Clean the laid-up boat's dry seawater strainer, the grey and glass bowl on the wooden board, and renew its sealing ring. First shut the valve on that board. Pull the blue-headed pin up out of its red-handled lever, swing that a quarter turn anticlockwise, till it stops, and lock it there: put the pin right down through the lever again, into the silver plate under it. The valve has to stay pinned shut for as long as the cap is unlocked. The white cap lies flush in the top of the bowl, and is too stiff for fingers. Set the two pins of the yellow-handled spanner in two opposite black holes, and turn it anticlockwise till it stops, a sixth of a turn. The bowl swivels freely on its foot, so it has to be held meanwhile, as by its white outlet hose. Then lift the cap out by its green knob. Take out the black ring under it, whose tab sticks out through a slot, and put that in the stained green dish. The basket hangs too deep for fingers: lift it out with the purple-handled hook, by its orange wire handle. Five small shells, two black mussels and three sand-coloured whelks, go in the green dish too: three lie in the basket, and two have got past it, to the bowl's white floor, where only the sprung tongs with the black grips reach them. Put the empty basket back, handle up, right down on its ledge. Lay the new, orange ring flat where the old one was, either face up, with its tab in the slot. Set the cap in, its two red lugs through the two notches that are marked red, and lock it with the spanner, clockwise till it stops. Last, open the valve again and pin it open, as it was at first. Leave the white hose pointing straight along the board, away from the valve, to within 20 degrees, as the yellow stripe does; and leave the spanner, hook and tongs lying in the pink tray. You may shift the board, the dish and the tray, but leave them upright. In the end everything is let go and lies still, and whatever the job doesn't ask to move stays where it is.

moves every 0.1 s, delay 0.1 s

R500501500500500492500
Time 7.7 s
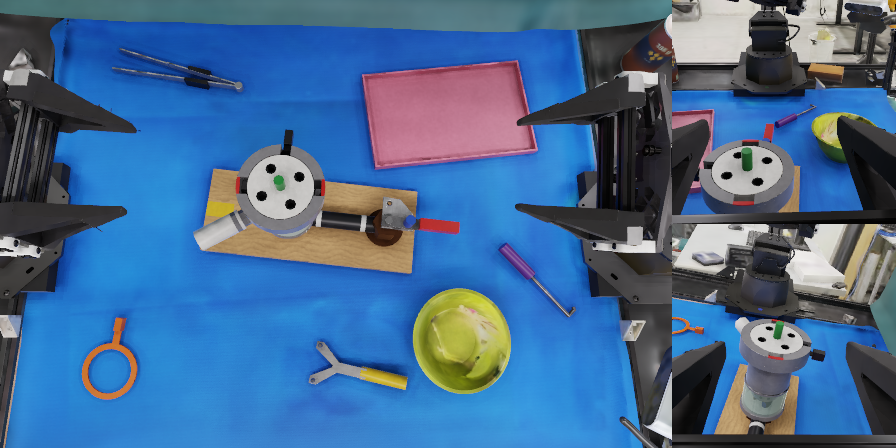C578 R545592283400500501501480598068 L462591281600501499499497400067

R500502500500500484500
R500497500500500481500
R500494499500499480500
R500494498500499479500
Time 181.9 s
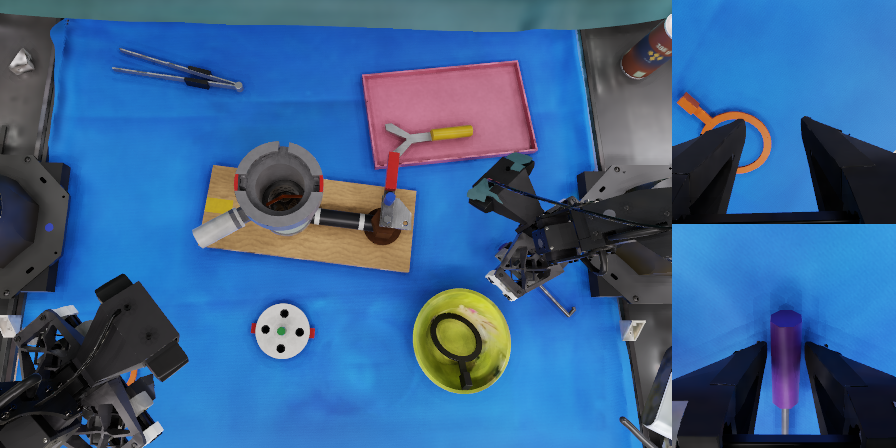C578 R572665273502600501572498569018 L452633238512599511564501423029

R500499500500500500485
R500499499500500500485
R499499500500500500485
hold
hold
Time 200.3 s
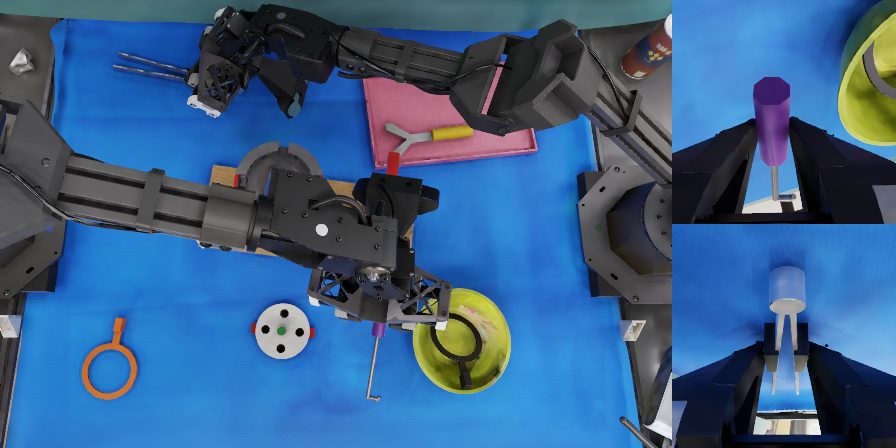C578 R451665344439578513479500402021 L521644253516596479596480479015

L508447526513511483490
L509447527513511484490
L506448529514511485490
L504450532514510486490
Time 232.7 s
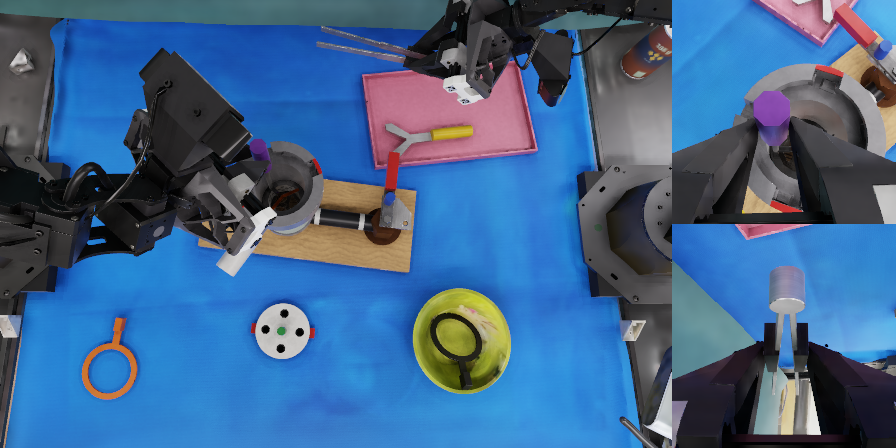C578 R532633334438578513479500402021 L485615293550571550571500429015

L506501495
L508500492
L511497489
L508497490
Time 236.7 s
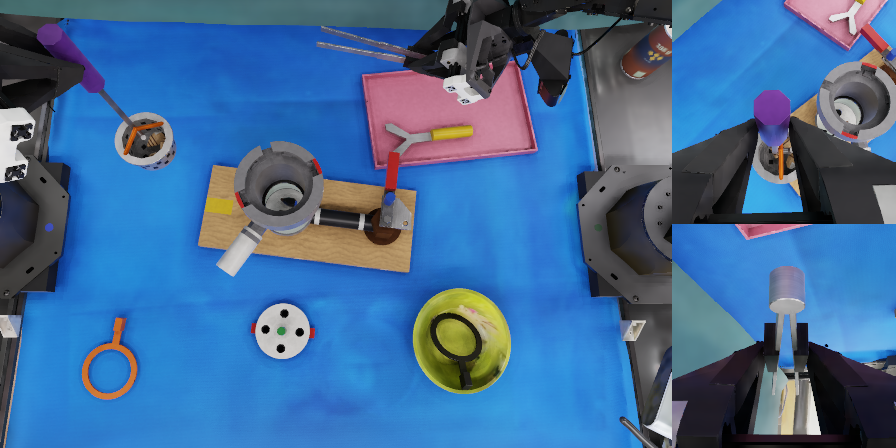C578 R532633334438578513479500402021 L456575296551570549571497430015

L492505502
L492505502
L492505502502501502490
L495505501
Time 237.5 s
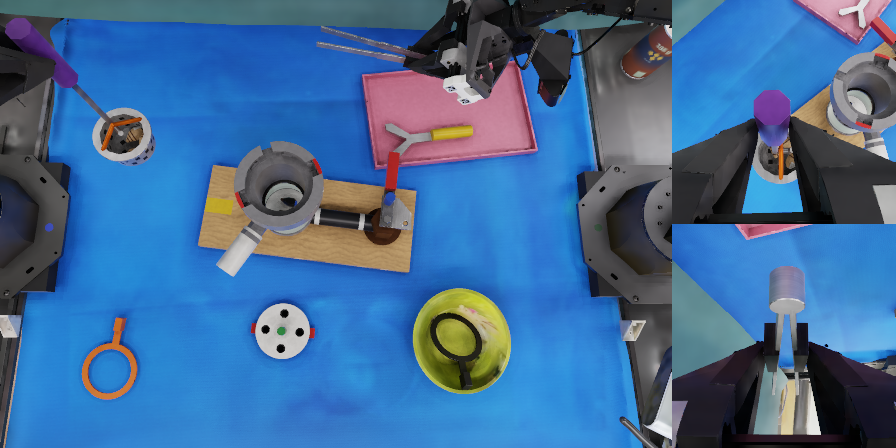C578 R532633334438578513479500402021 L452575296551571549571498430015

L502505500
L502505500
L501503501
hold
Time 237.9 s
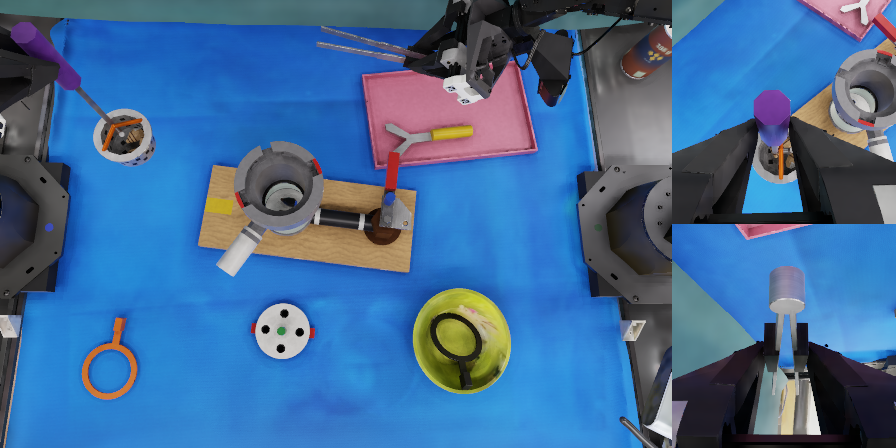C578 R532633334438578513479500402021 L452576296550571550570500429015

hold
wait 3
R496494497505493499500
R493487494510486499500
R490481491514482499500
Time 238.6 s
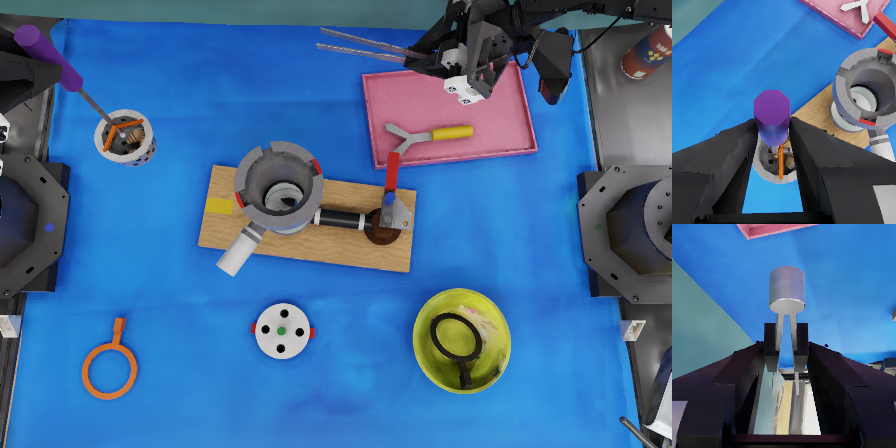C578 R532633334439578513483503402021 L452576296550571550570500429015

R489476489515481499500
R489475488515481499500
R490474489516480500500
R490474490516480500500
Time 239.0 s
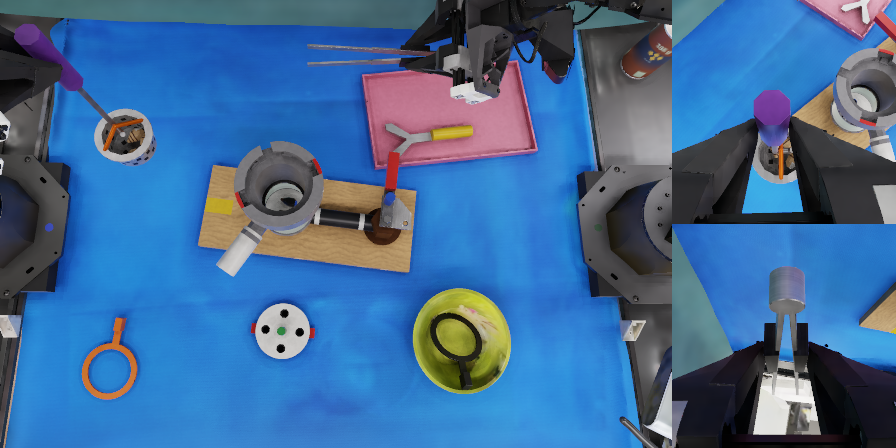C578 R529627331438578512505518402021 L452576296550571550570500429015

R490474490516481500500
R489474490516481500500
R489473489516481500500
R489473489516481500500
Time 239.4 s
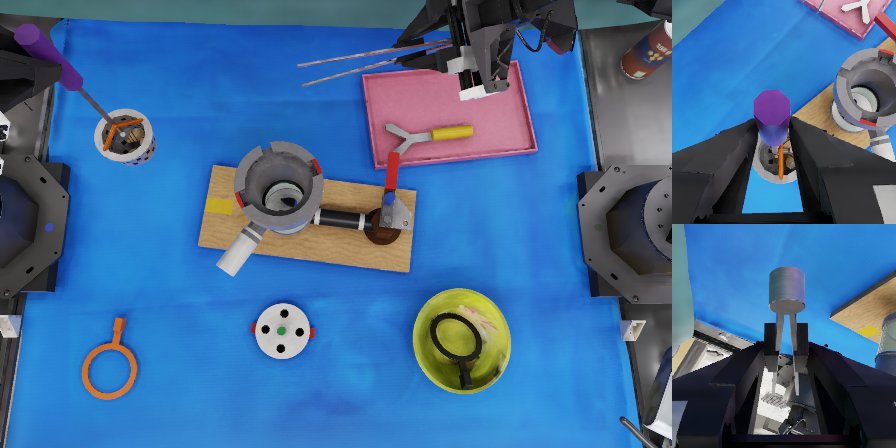C578 R526621329437577511527534410021 L452576296550571550570500429015

R489471490517481501500
R488471491518481502500
R487470491518481502500
R488470490517481502500
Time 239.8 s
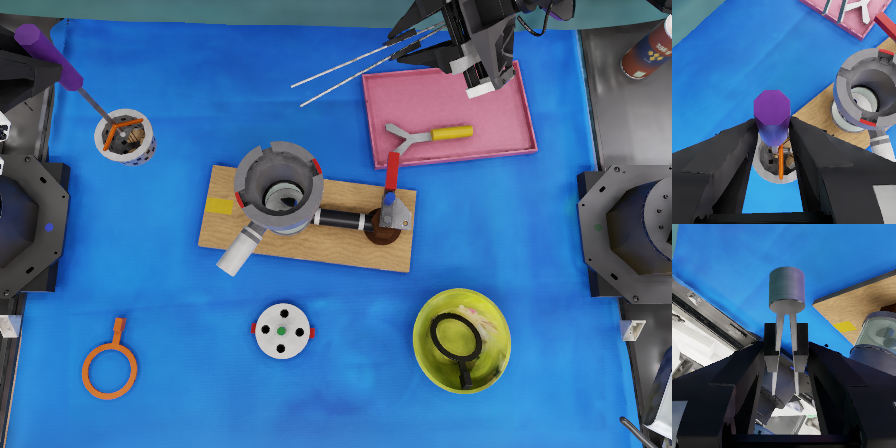C578 R522614326435576510546549426021 L452576296550571550570500429015

R489472489517482501500
R489474488517482501500
R489473487517481501500
R489474487517481500500
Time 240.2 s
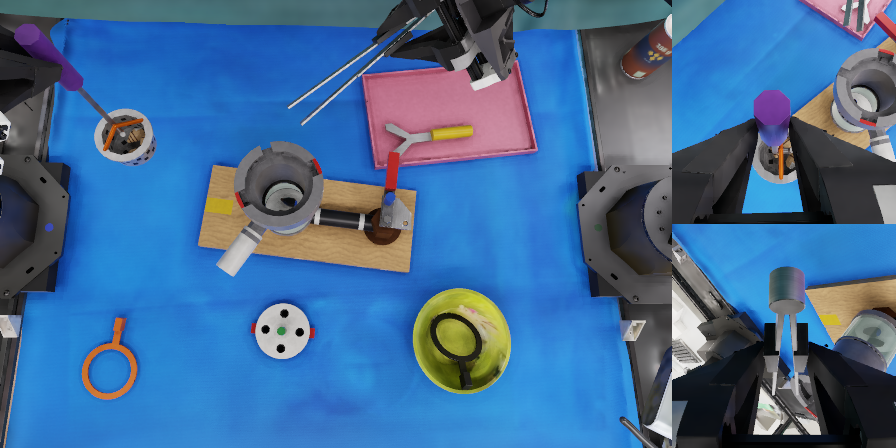C578 R519608323434574510560560448021 L452576296550571550570500429015

R488474487517482500500
R487477486517482501500
R487478486517481501500
R487481485517481500500
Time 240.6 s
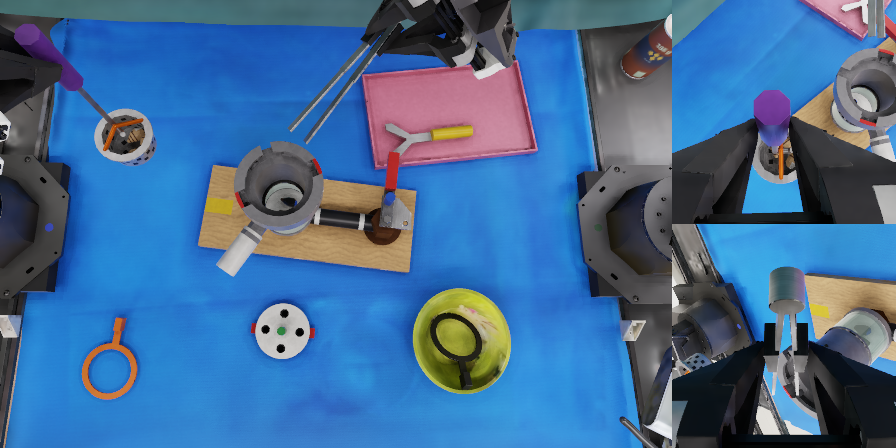C578 R515601320433573509570567474021 L452576296550571550570500429015

R486482486517482500500
R485484484516482500500
R485484483517482500500
R484486484517482500500
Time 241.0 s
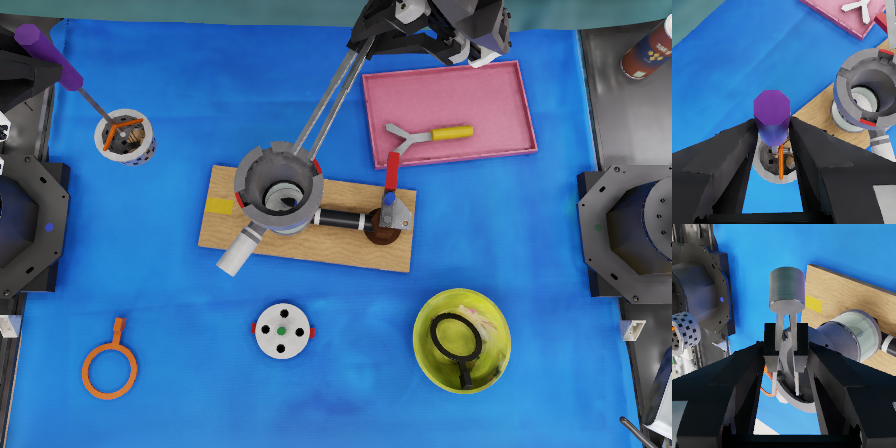C578 R511597315432573508573568503021 L452576296550571550570500429015

R484486483517482500500
R484488484517482500500
R484488483517482500500
R483488483517482501500
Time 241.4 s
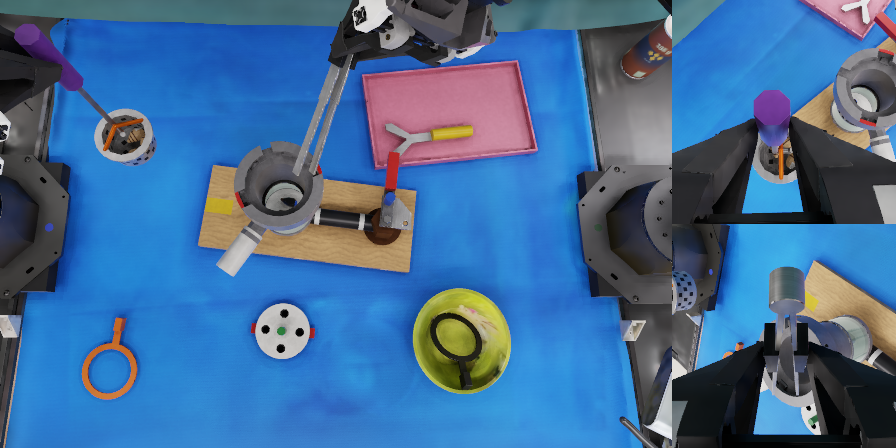C578 R506594310432573507571564531021 L452576296550571550570500429015

R483487483517482501500
R483488483517482501500
R483488483517482501500
R483487482517482502500
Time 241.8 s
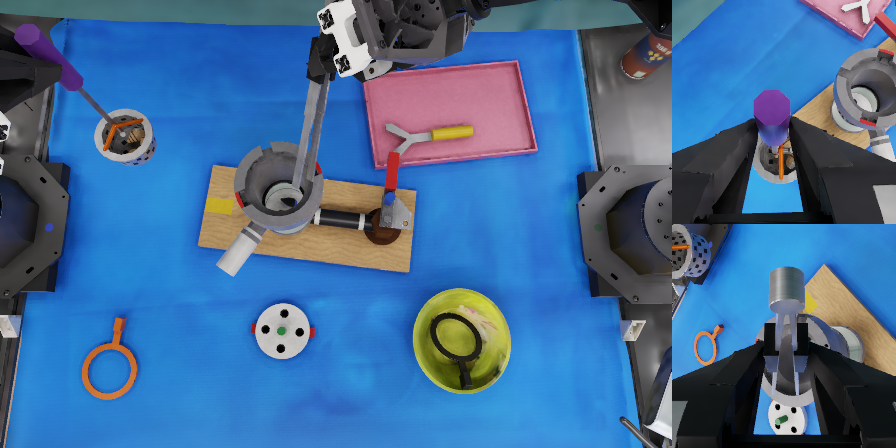C578 R501592306431572506562555557021 L452576296550571550570500429015

R483487482517483502500
R483487482517483502500
R483487482517483502500
R484487482517483502500
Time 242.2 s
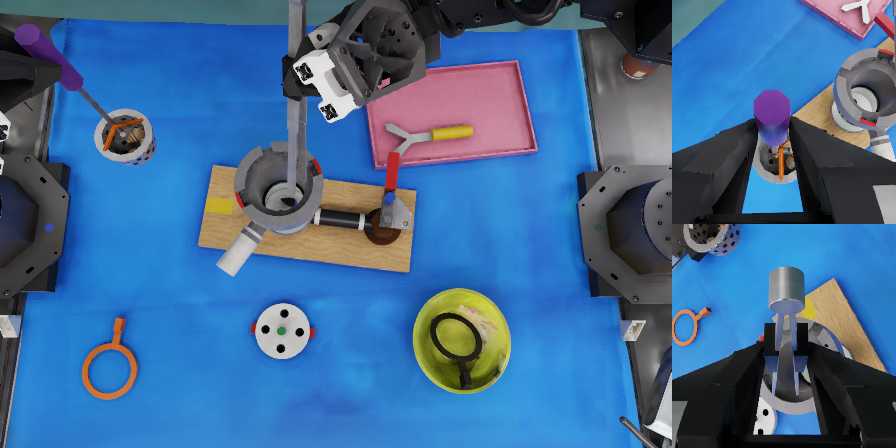C578 R495590300430571505548541578021 L452576296550571550570500429015

R484486482517483502500
R484487482517483502500
R484488482517483502500
R485489481517483502500
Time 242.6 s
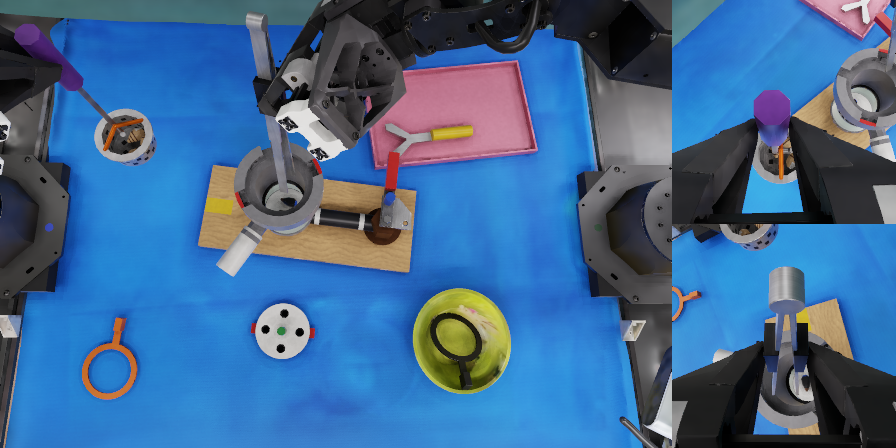C578 R490588295429570505530524592021 L452576296550571550570500429015

R487490481515484501500
R490492485511489501500
R492493489508492502500
R493494490506494503500
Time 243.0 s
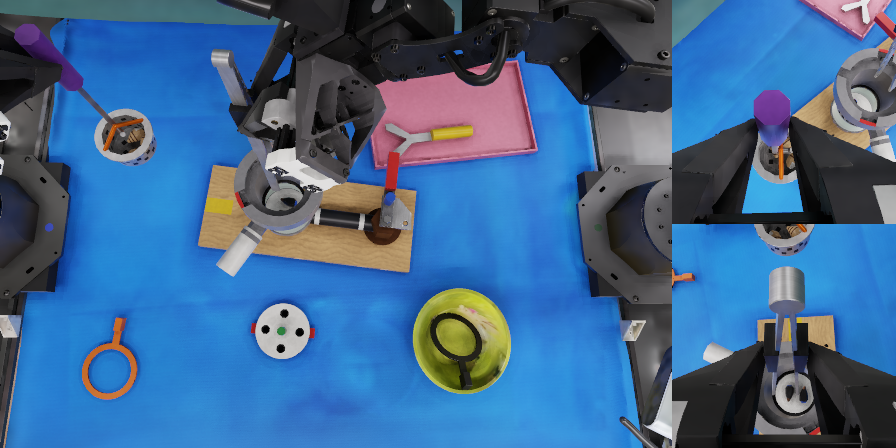C578 R486588291429571504514509599021 L452576296550571550570500429015

R493495491505494503500
R493495490505495503500
R493494490505495503500
R493494490505495503500
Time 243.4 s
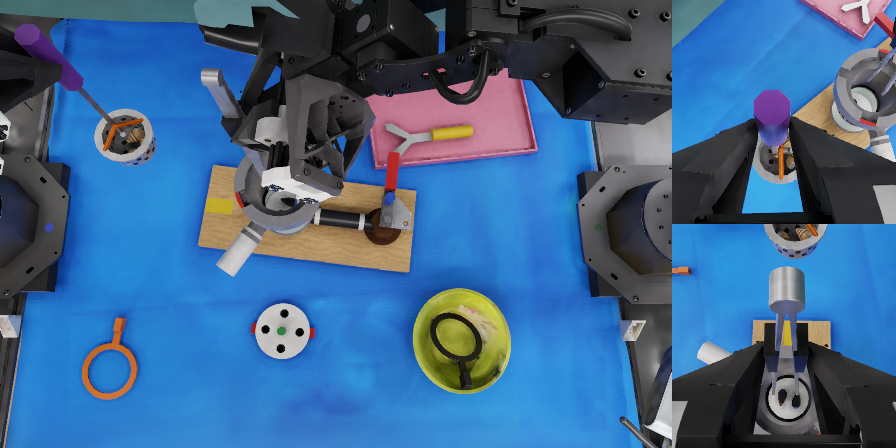C578 R484590289429571504509503600021 L452576296550571550570500429015

R494493491504496504500
R496492493502497503500
R498491495501498503500
R499491497501499503500
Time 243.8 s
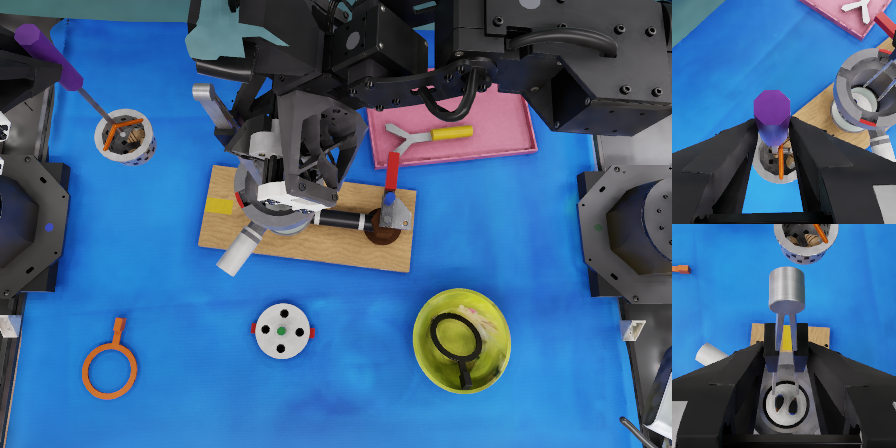C578 R483591288429570504506499600021 L452576296550571550570500429015

R499489496500499503500
R499491496500499503500
R500492496
R500493497
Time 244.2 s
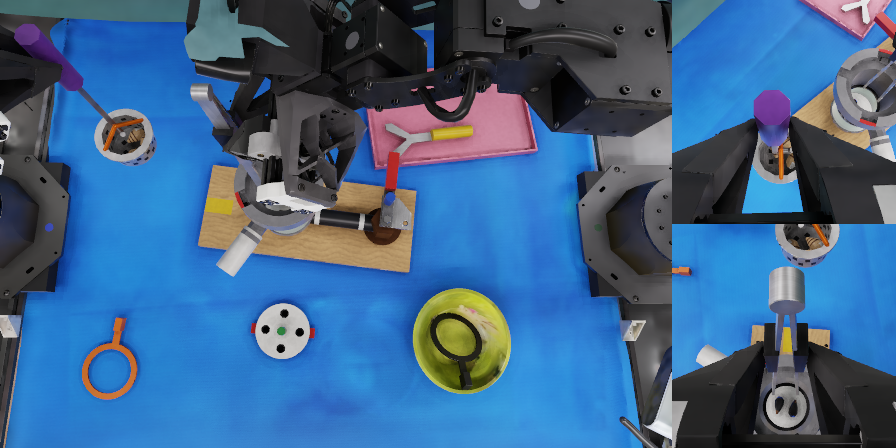C578 R482590288428570504505499600021 L452576296550571550570500429015

R501494498
R501495499
R501495500
R501495500
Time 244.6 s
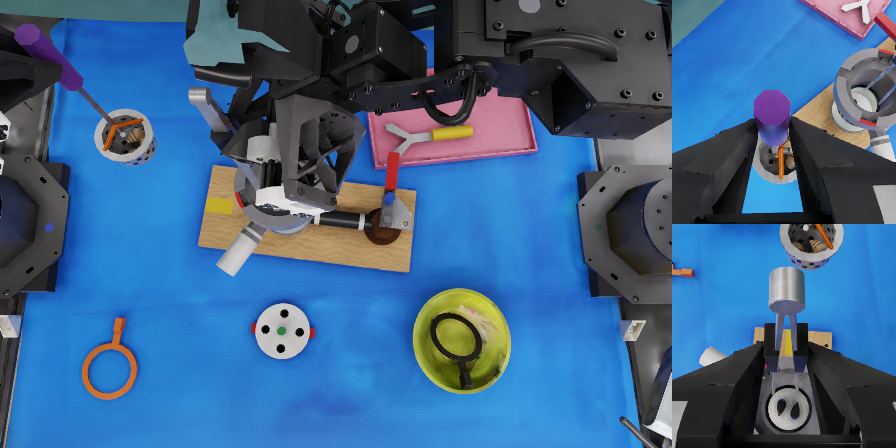C578 R482590287428569504505499600021 L452576296550571550570500429015

R501496500
R501498500
hold
hold
